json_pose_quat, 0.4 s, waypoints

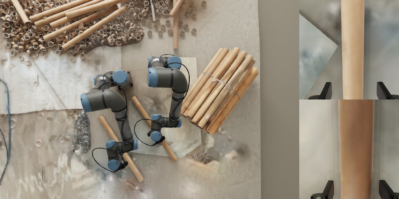R -489 65 24, 1 0 -100, -33 94 -1, 68. L -594 392 91, 0 0 -100, -32 95 0, 68. Camera -248 62 1624, 2 -1 -100, -25 -97 1
{"right": {"position": [-0.489, 0.065, 0.024], "rotation": [0.003, -0.170, 0.985, -0.003], "gripper": 0.068}, "left": {"position": [-0.594, 0.392, 0.091], "rotation": [0.002, 0.165, -0.986, 0.000], "gripper": 0.068}}

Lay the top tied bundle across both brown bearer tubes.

{"right": {"position": [-0.490, 0.065, 0.091]}}
